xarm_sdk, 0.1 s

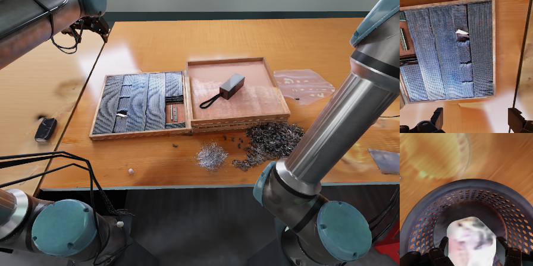R 504 -622 47, 1 0 -100, 64 77 0, 66. L 580 383 321, 34 -1 -94, 0 100 -1, 87. Camera -119 1 728, 60 2 -80, 1 -100 -1
right.set_servo_cartesian([504.3, -621.8, 47.0, 179.9, 0.4, 139.9])
right.set_gripper_position(641)
left.set_servo_cartesian([580.4, 382.6, 320.8, -179.6, 20.1, -179.7])
left.set_gripper_position(845)

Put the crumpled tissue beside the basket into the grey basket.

right.set_servo_cartesian([504.2, -620.8, 15.5, 179.9, 0.3, 140.0])
right.set_gripper_position(252)
left.set_servo_cartesian([580.3, 382.6, 320.6, -179.6, 20.1, -179.7])
left.set_gripper_position(850)
